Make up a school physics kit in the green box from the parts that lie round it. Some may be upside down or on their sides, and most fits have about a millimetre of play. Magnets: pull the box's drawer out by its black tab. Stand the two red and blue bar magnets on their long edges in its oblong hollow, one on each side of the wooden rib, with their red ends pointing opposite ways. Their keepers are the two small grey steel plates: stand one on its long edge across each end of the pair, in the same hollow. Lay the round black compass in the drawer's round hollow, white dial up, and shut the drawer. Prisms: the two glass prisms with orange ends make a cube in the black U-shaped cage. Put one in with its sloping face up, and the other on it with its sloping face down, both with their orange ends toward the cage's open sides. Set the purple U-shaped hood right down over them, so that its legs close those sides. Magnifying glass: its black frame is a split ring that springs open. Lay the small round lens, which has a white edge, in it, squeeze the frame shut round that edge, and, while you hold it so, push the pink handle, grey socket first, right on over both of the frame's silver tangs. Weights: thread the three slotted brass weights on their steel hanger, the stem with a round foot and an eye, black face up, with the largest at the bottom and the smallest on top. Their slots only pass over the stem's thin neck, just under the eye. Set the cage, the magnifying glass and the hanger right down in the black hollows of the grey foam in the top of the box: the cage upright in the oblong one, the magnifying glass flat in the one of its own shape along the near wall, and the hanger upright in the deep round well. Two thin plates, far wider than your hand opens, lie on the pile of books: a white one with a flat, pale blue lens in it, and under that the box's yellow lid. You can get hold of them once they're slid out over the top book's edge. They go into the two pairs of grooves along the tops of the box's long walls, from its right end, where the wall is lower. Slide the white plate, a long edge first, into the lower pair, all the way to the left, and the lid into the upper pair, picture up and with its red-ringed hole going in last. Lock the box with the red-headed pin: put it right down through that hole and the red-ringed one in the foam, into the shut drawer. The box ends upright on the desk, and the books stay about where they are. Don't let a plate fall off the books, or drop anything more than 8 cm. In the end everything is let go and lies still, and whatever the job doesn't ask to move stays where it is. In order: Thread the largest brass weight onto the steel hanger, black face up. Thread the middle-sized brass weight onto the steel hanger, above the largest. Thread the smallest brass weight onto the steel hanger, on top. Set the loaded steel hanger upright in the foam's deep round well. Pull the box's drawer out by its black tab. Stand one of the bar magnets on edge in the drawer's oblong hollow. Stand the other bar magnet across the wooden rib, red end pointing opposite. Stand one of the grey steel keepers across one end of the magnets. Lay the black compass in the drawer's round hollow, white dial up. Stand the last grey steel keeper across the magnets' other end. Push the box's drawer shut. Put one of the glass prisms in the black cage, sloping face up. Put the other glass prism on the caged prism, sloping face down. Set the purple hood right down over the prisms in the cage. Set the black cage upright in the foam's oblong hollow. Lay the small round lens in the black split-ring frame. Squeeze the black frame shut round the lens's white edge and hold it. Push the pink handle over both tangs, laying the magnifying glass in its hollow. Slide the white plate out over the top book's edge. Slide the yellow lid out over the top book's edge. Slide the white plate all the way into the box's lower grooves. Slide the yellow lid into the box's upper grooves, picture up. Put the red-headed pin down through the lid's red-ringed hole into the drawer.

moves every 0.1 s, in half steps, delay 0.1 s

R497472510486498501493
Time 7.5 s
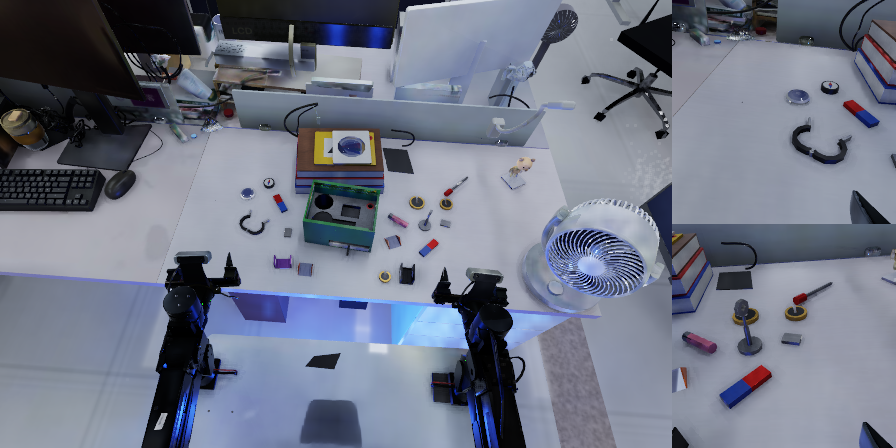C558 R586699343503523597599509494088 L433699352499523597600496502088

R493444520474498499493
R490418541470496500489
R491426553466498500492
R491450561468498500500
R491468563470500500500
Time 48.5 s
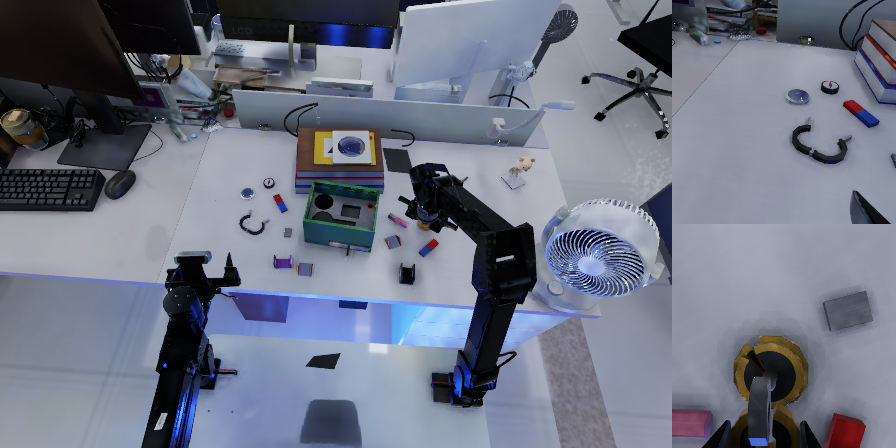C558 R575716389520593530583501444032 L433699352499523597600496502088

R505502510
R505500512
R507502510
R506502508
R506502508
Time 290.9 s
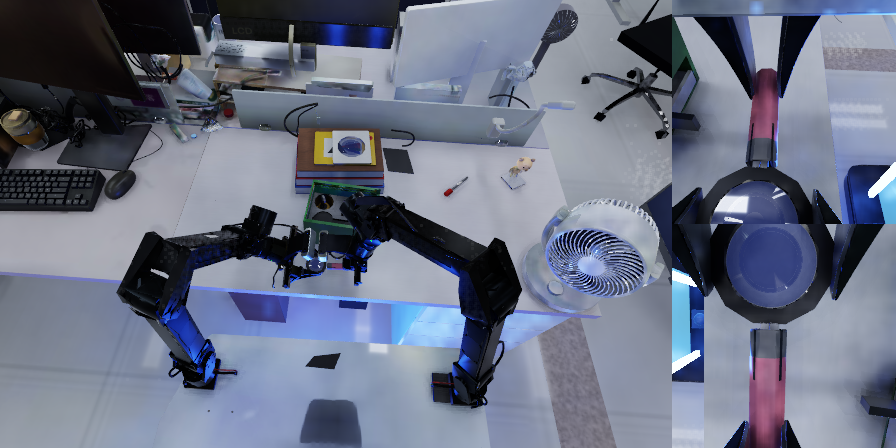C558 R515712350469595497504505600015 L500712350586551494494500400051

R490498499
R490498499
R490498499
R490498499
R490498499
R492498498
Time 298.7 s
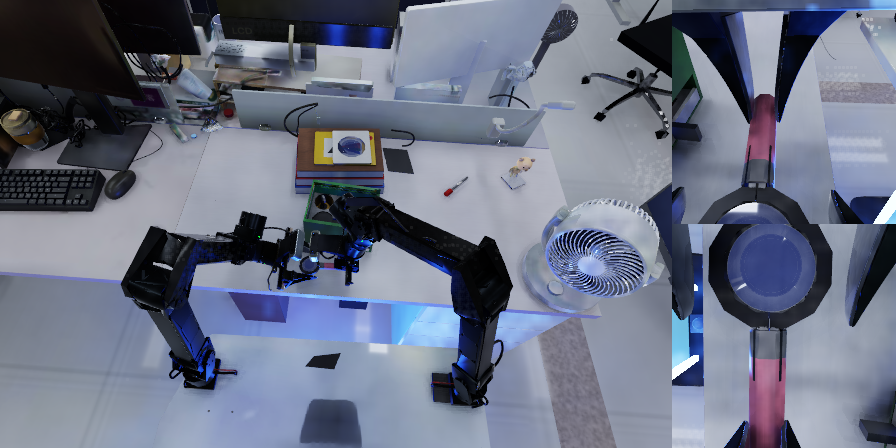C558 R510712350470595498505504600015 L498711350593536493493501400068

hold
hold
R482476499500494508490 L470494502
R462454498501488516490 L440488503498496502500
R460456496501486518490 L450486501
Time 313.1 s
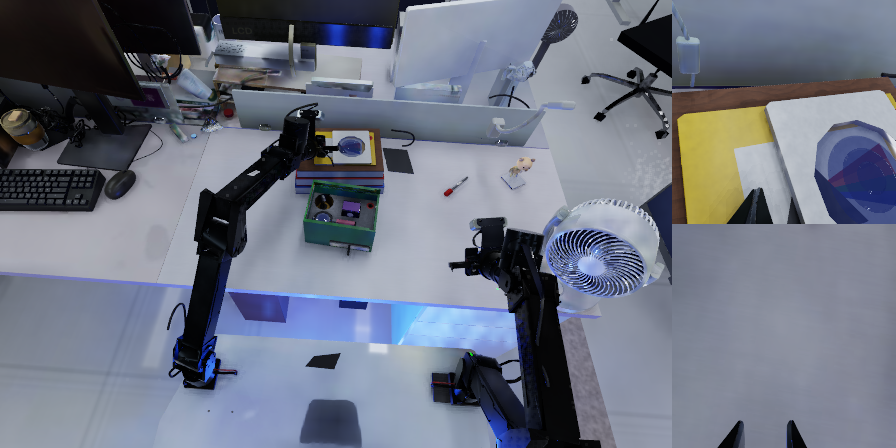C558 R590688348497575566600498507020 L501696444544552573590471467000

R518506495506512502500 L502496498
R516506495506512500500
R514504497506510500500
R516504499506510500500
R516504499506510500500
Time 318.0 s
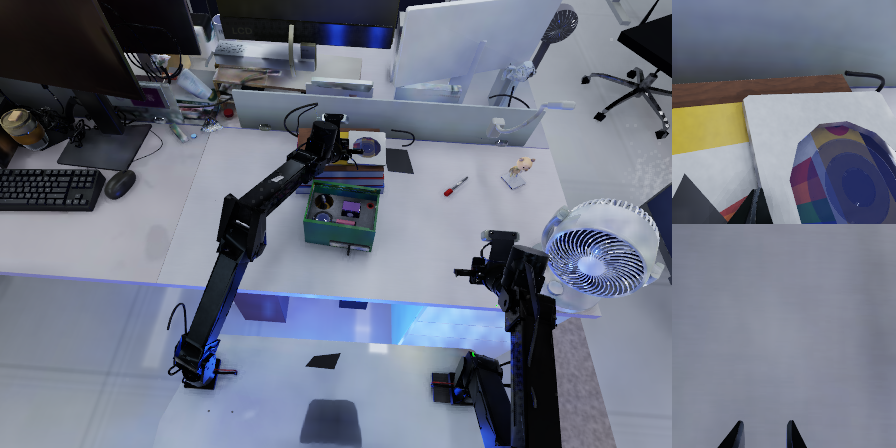C558 R595691345504570571600500494020 L518699444544551574590471466000

L504512498
L504512496
L502512496
L502512496
L502510496
L502510496
L502510496
L502508496
L502508496
L502508498
L502508498
L502506496
L502506496
L500506498
L500506498
L502506498
L502506498
L498486496
L496466496
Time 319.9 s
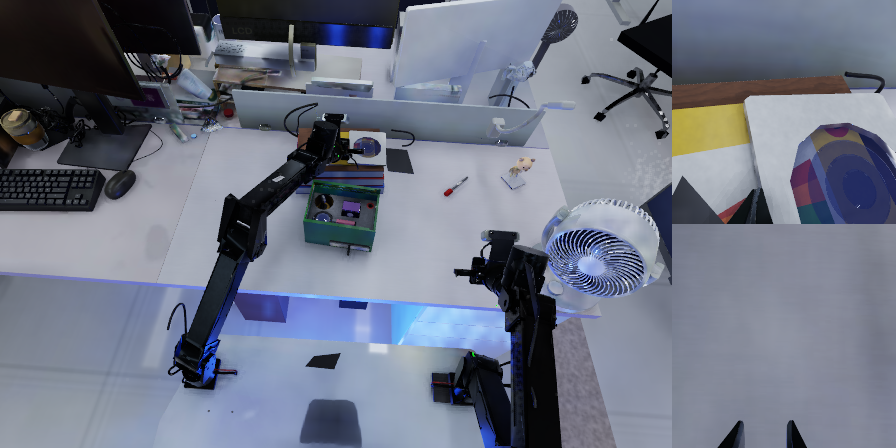C558 R595691345504570571600500494020 L518699444544551574590471466000

L472466497
L446464503
L426464508
L407466519508496500500
L403466523512494499500
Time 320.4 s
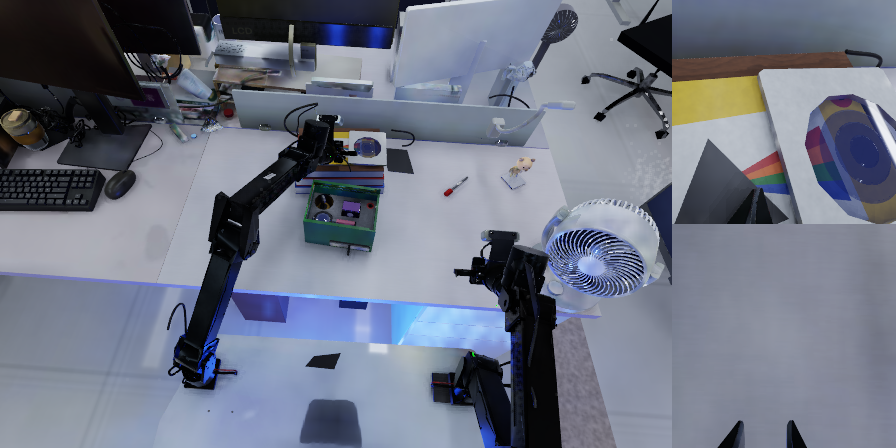C558 R595691345504570571600500494020 L512699440548555568588469464000

L403468521512494501500
L405468519512494501500
L405470519512496501500
L431482520512494501500
L457494520512494501500
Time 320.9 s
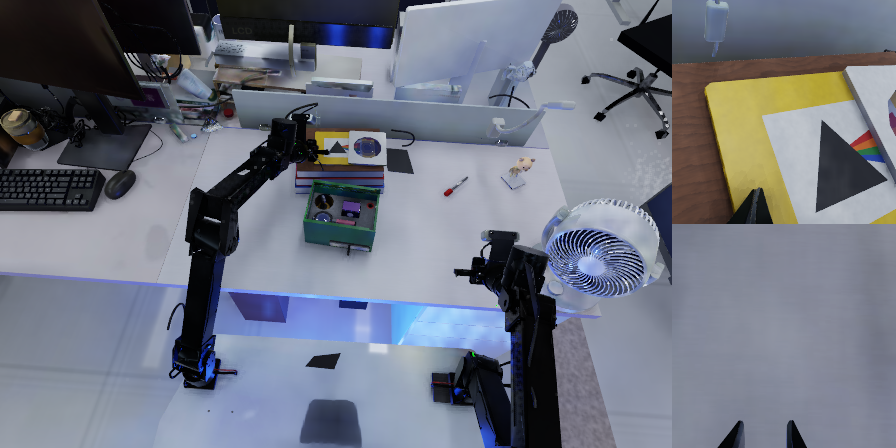C558 R595691345504570571600500494020 L493699441548555568588468464000

L479502517510494501500
L491506516510494501500
L489502515508494502500
L489502511506496502500
L486502509502496502500
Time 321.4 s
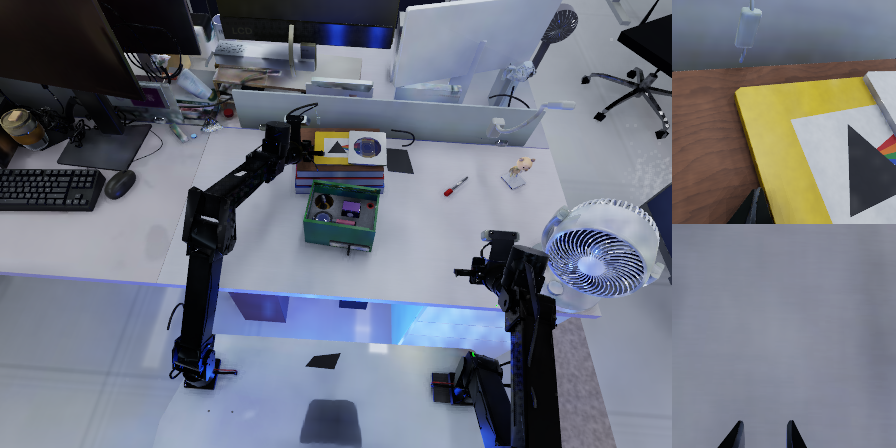C558 R595691345504570571600500494020 L492700443548551571587469463000

L484502509502494504500
L490502509502494504500
L498502508502494504500
L504502508502494504500
L506502506
L510502505
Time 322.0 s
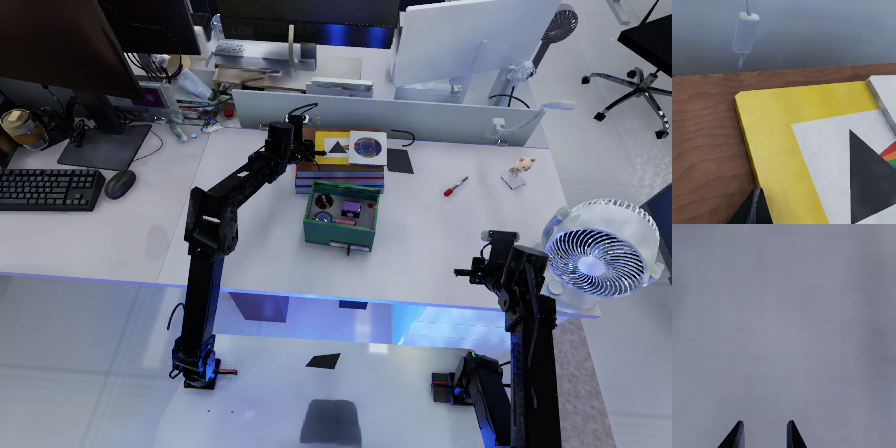C558 R595691345504570571600500494020 L493700443546551573589471464000

L516502503
L520502501
L522502499
L526502499
L528502497
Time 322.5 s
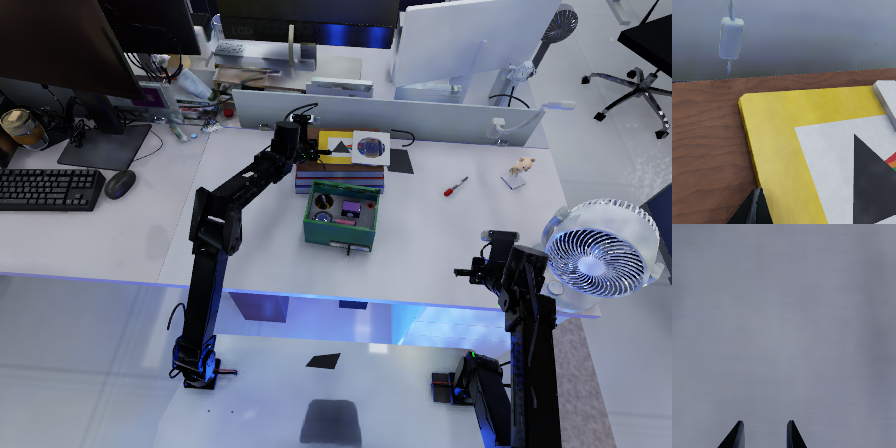C558 R595691345504570571600500494020 L496700444544551574590472466000

L528502497
L528502497
L528502497
L528502497
L528502495
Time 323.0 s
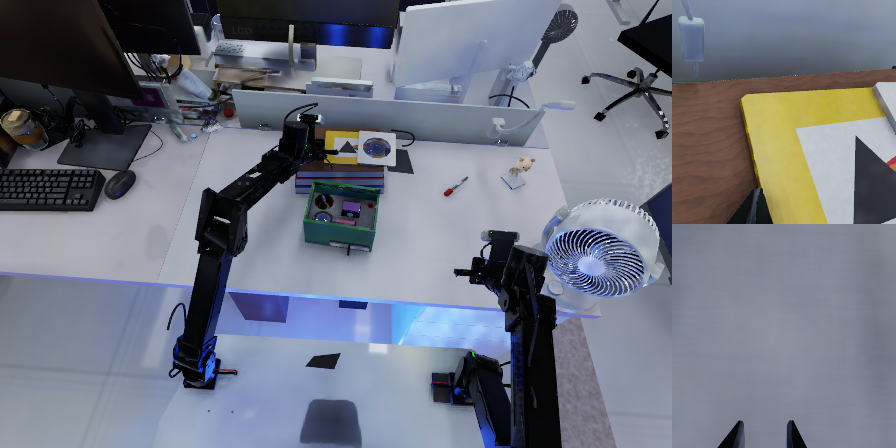C558 R595691345504570571600500494020 L501700445544551574590473466000

L528502495
L528502497
L526502497
L522502495
L520502495
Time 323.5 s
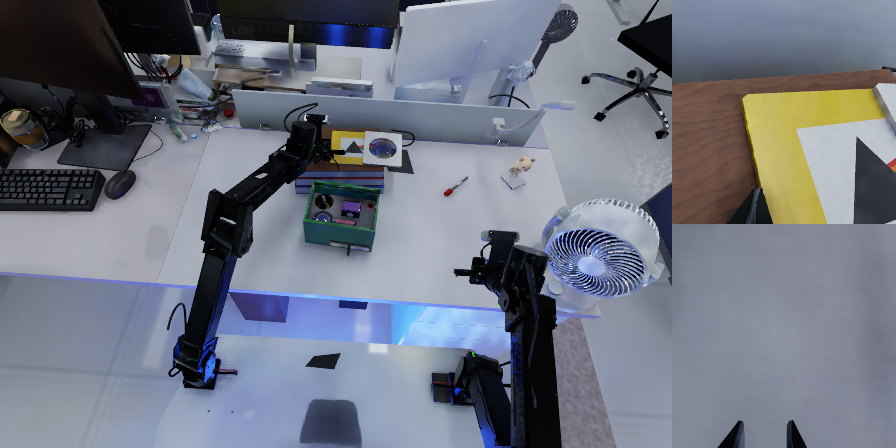C558 R595691345504570571600500494020 L505700445543551574590473466000

L522502495
L522502495
L518502495
L512502495
L510502495
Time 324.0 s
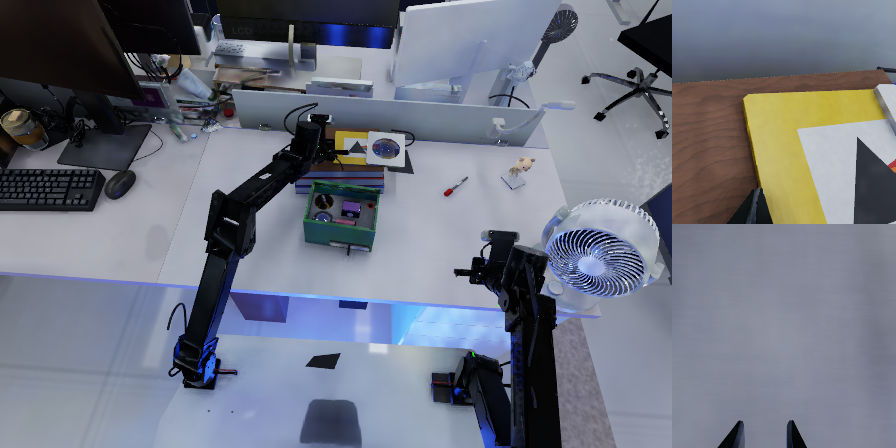C558 R595691345504570571600500494020 L507700445543551574590473466000

L510502495
L508502496
L508502496
L510502495
L510502495
R491502528499498514500 L493478486
R483506557497494528500 L479456477
R483502549499494524500 L479460481498502500500
R482500545501494524500 L463460478502494502500
R481500551499494526500 L446460467506490504500
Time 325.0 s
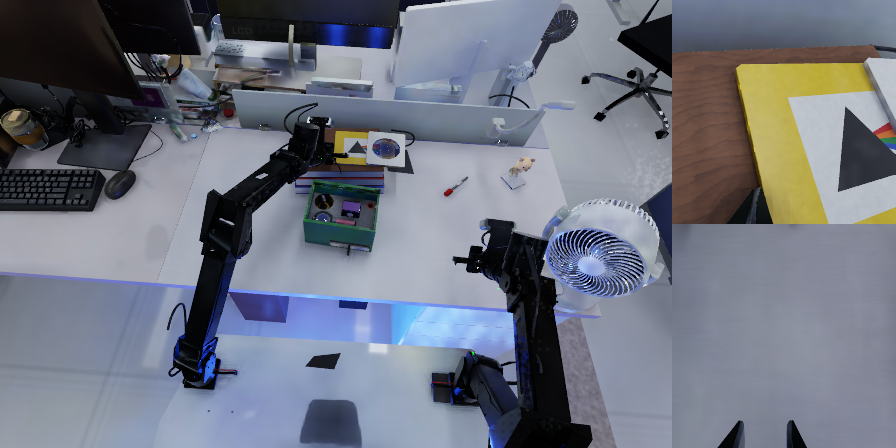C558 R593692353494572569599512497020 L507700439545556569589471465000

R479502555497494528500 L440458465508490504500
R479500557500494530508 L438456469510490503500
R477500559500494532508 L434456469512488505500
R479500555498494530505 L436454471512488505500
R479500555498494530505 L438454471514490505500
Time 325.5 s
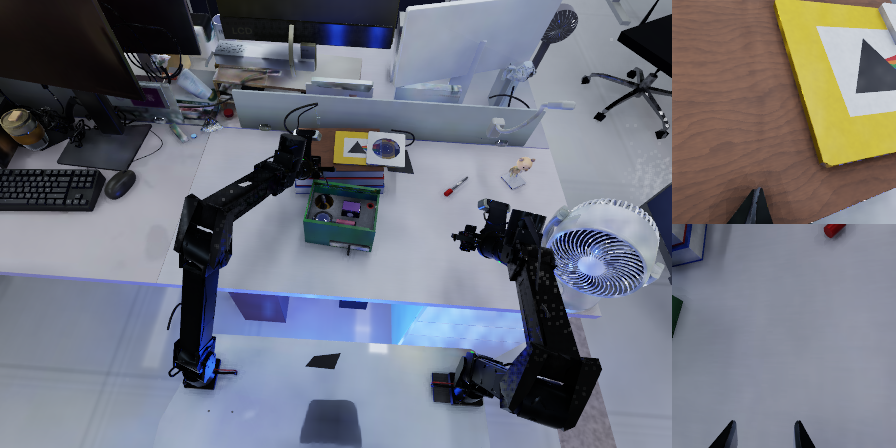C558 R589694368474571566594535500027 L495700423540563567592474470000

R477500555498494530500 L438452469514490503500
R479502551498494530500 L441452473514490503500
R477500553500492530500 L443446475516488503500
R475500555498492532500 L441448473516488505500
R477498553498492530500 L443450475516490505500
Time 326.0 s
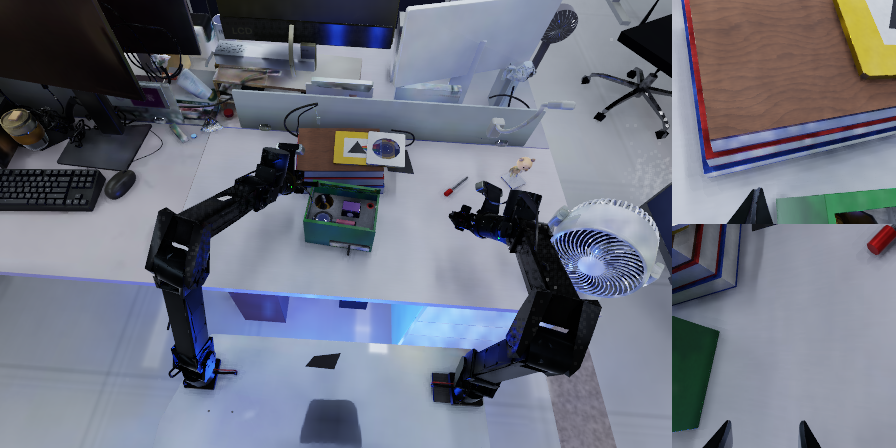C558 R585695380458565563585553502031 L484700411534566567594478474000

R477498553498492532505 L441452473516490503500
R473498553498492532505 L438454469514490505500
R475498549498492530500 L443456473514490505500
R475498551498492532505 L442456471514490505500
R475498553498492534500 L440460467512490505500
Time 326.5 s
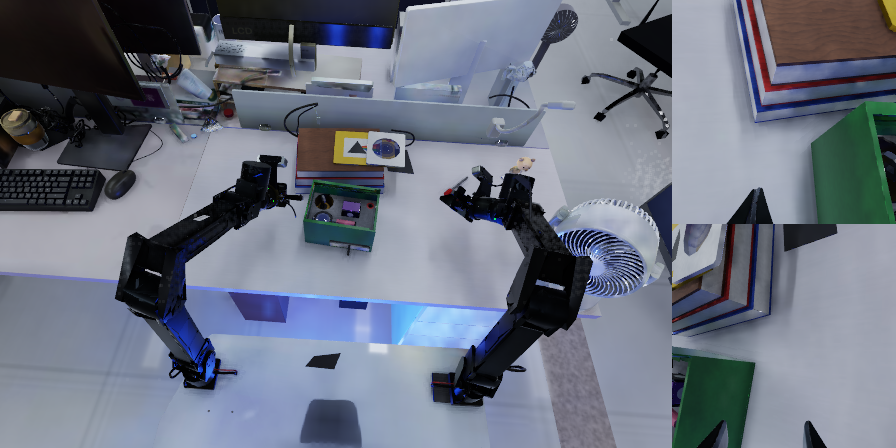C558 R581697395440554559569572504038 L472698397528568568596483478000

R477498549498492532500 L442460469512490505500
R477496549498492530500 L442462469512490507500
R477494553498490532500 L440464465512490507500
R477496549496490530500 L440464467512490507500
R477496549496492532500 L442464467512490507500
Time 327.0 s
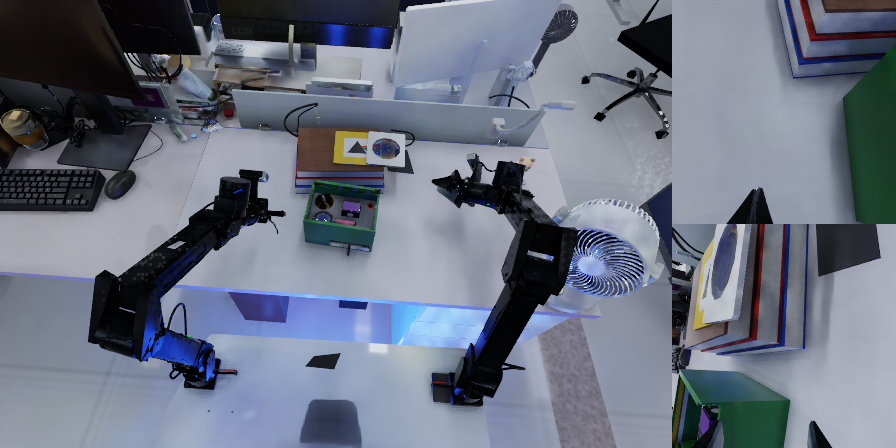C558 R577698409427540555550586504040 L460696384522570568598487482000

R477494551496492532500 L440466465510490507500
R479494549498492530500 L442466467510490507500
R478494547496490532500 L442468465510492507500
R479494551496490532500 L442470463510492507500
R478494547496490530500 L444470465511492509500
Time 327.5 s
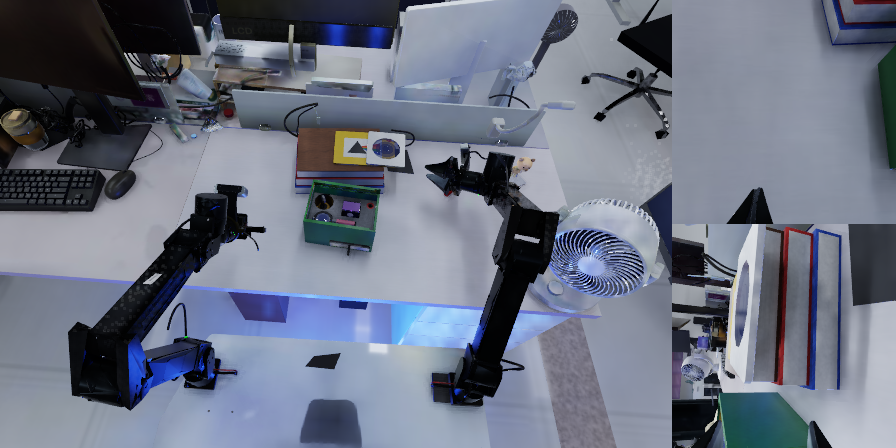C558 R573699422418525551531595503040 L449695373515572568599492487000

R478494547496492530500 L448470465510492507500
R482492545497492528500 L448472467510492507500
R484492539497492524500 L455472472510494507500
R487490529497492520500 L461474482510496507500
R493490512499494512500 L476474497510496505500
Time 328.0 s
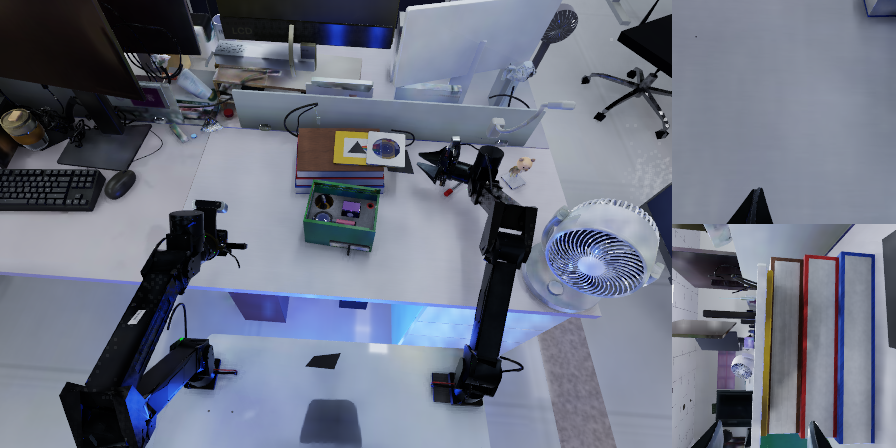C558 R569701434412509547511599502040 L439694361509573567599496491000

R491492511498496508500 L478474499510496505500
R487494515498498506500 L476472499512496505500
R485496515498498506500 L476472499512496505500
R487498513498498506500 L478474501512496503500
R491498513500500506500 L480474503512496503500
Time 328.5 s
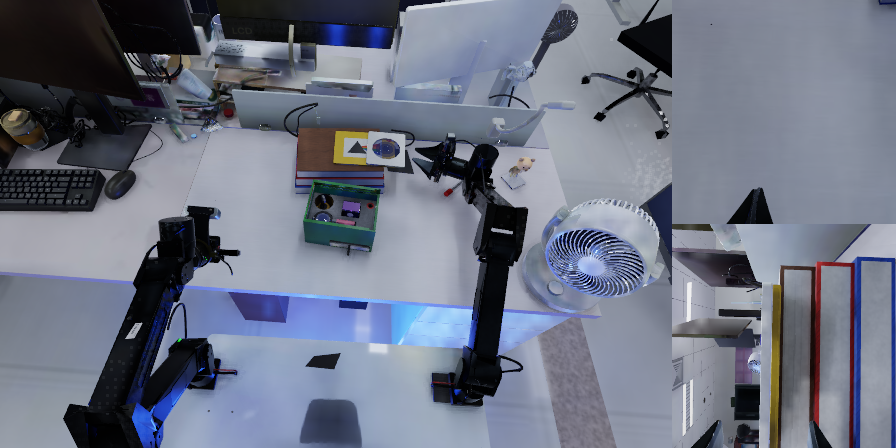C558 R567700437410503544504600501040 L436694357507574567600498492000

R493496512500500506500 L480474503512496505500
R493496512 L480474503512496505500
R493496512498500504500 L478474505512496505500
R494496508 L482474509512498505500
R498498504 L487476513512498503500
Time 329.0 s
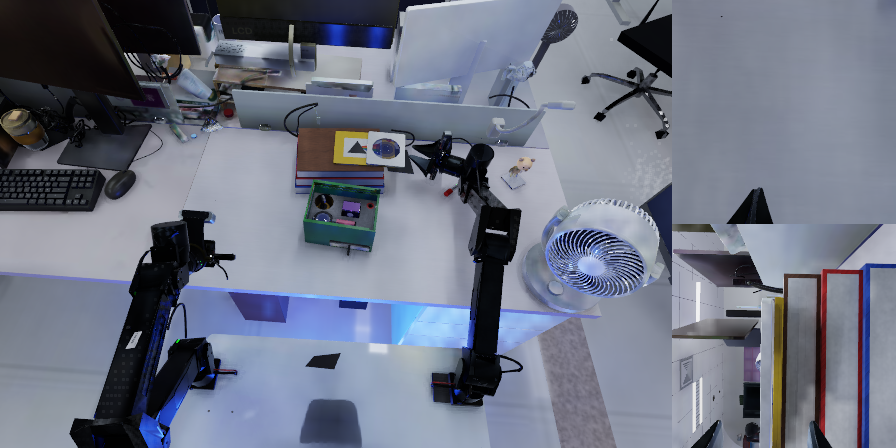C558 R565700440410500544501600500040 L433694354506575566600498493000

L491474514512498503500
L489474517512496503500
L489474517512496505500
L489472517514496505500
L491476514512496503500
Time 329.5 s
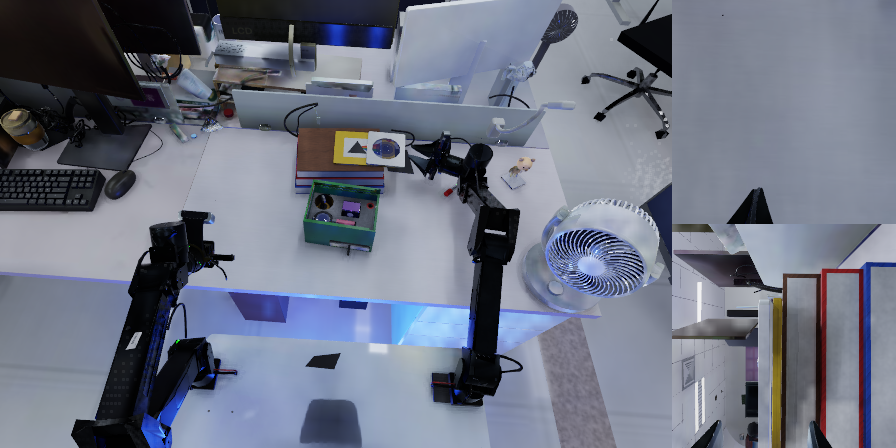C558 R564700440410500543500600500040 L433693355505573568600499493000

L495482510508498502500
L496490506
L496496502
hold
hold
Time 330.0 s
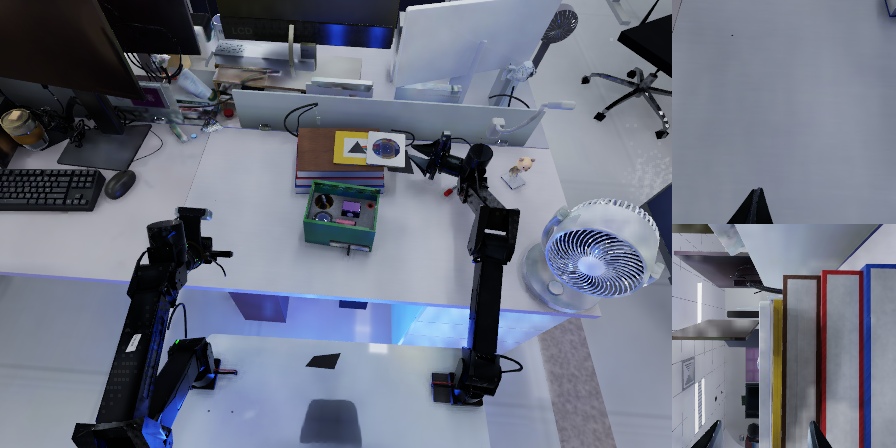C558 R564700440410500544500600500040 L432691356504571570600500494000

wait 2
R492498504
R484498507
R478502509
R474508509
R484510507
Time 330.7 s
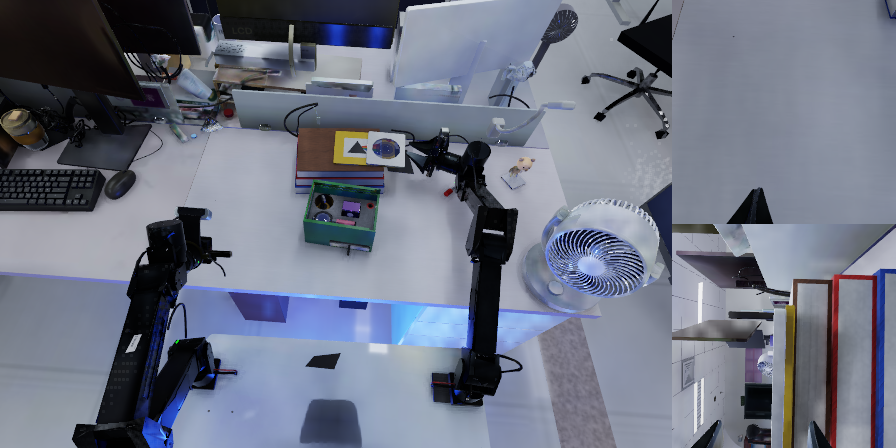C558 R562699442410500544500600501040 L432691356504571570600500494000

R488508507
R488506507
R488508507
R486508507
R484508507
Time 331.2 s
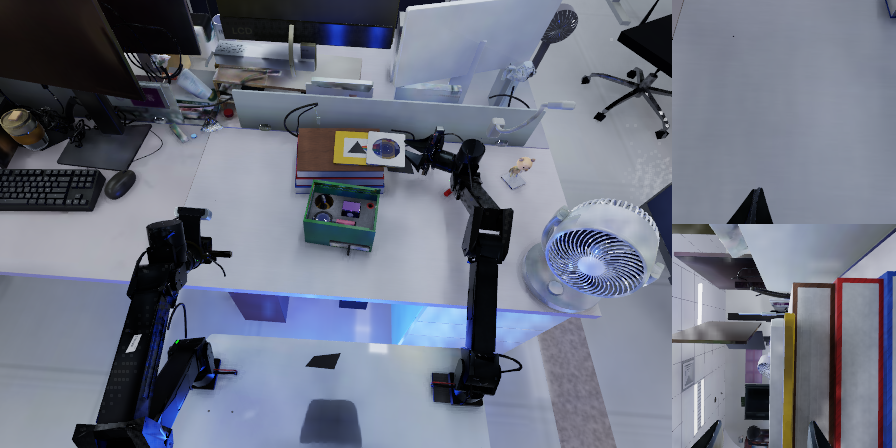C558 R559699443410500544500600501040 L432691356504571570600500494000

R484508507
R490508505
R496508502
R500508500
R500508500500500500484
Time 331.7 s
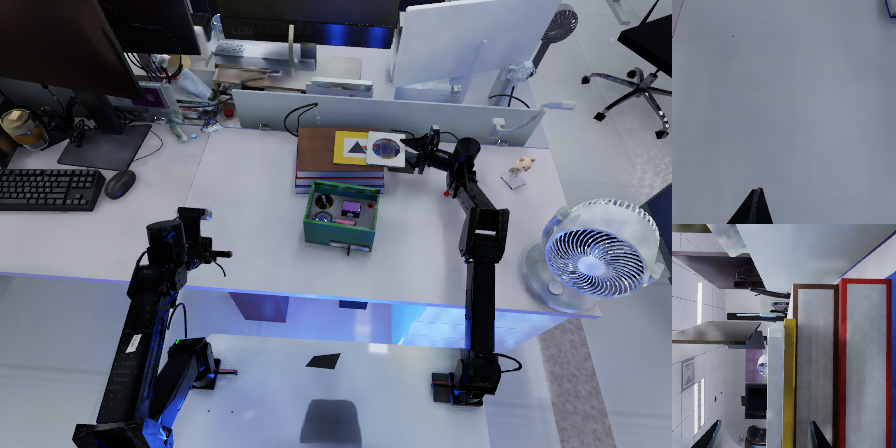C558 R556698444410500544500600500040 L432691356504571570600500494000

R500508500500500500484
R500508500500500500491
R500504500
hold
hold
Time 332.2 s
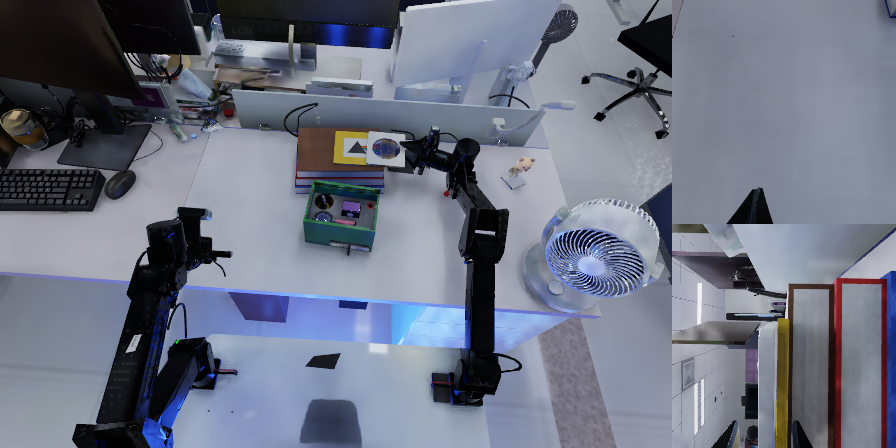C558 R556699444410500544500600500025 L432691356504571570600500494000

R500500500500500500476
R500502500500500500476
R500502500500500500489
R500500500500500500495
R500500500500500500495
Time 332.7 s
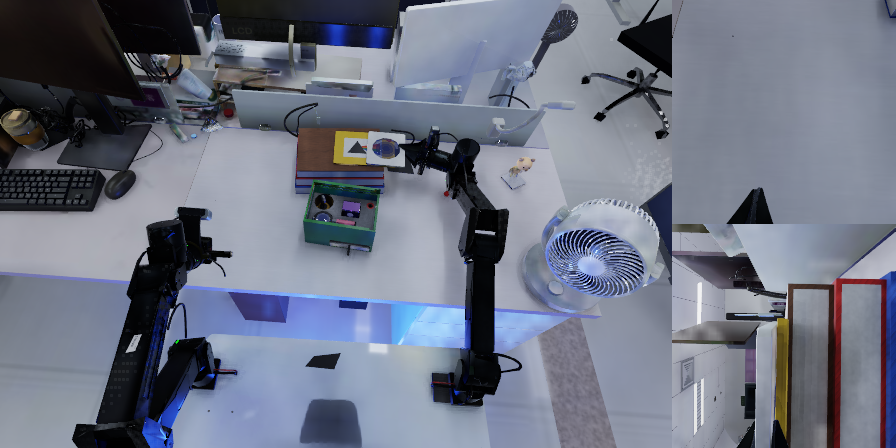C558 R556699444410500544500600501006 L432691356504571570600500494000

R500500500500500500495
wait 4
R509478484
R518454465
R519450443500500500495
R518450431
R512454431508500500495
R510466427508500500495
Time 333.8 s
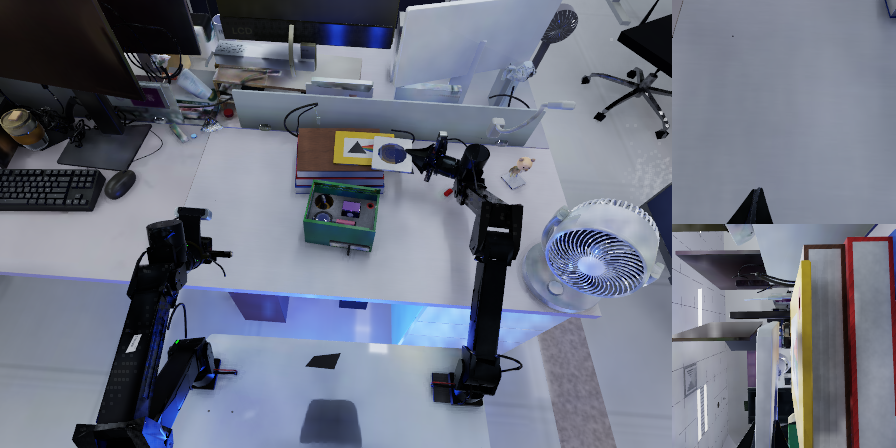C558 R560695434411501546500600497006 L432691356504571570600500494000

R510474423506500500495
R512476427506500500495
R512482429506500500495
R512488425506502500495
R510492427506500500495
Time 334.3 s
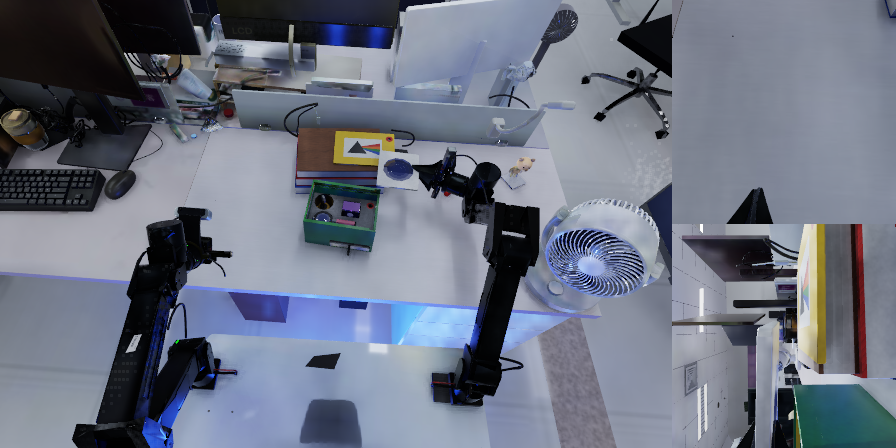C558 R562693416412501547499600498006 L432691356504571570600500494000

R510494429508500498495
R510498427506500498495
R510502429
R511508433506500500495
R509512441506500500495
